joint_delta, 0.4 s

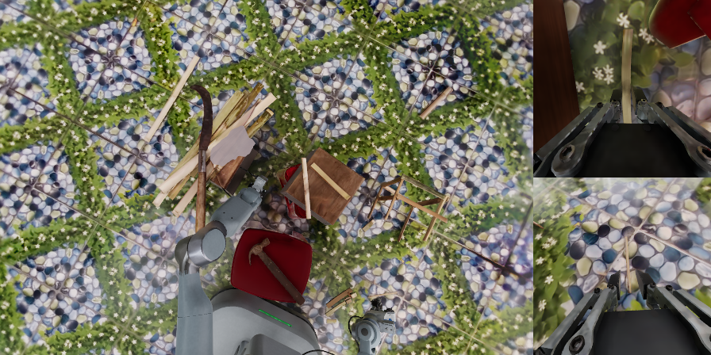R joints -88 57 21 93 76 0 53, 274 -483 69, 32 -47 -82, -83 -56 0, 28. L joints -4 -60 106 -51 -126 17 -6, 532 318 25, 25 -3 -97, -9 -100 0, 15. Camera 509 282 1317, 6 2 -100, 44 -90 1

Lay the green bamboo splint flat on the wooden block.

R500500500500500500500499 L453542497412511500464491
